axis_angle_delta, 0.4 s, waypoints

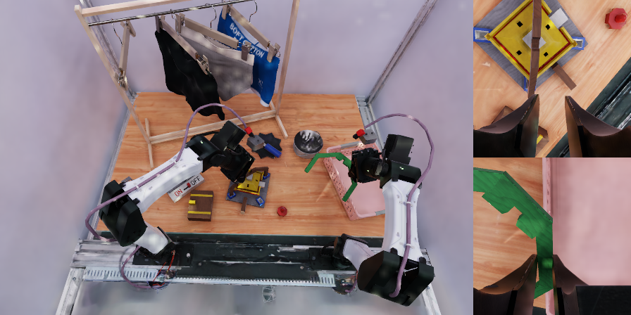R 250 -341 177, 62 15 -77, 24 -97 0, 14. L 231 40 172, 23 -51 -83, -76 -62 17, 26. Camera -165 40 956, 51 2 -86, 2 -100 -1

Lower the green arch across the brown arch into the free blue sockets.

right position: 1.3 8.2 1.2; rotation: -0.03 -0.56 0.83 33.0; gripper: 0.0
left position: -1.8 -6.8 3.6; rotation: -0.13 0.93 0.34 26.9; gripper: 2.6
